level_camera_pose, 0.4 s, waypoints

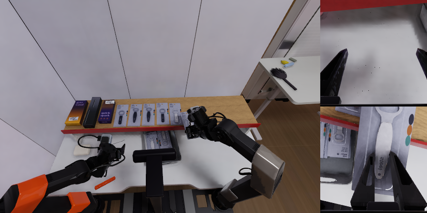R 152 621 381, -15 79 59, 96 -2 27, 19. L -239 701 333, 4 58 81, 100 0 -5, 92. Camera 840, -1 77 64, 100 1 0
R538655345485579559596498527019 L440675333504558581600500495092

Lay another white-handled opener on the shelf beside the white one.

R540658366489581558598499520000 L440675333504558581600500495093
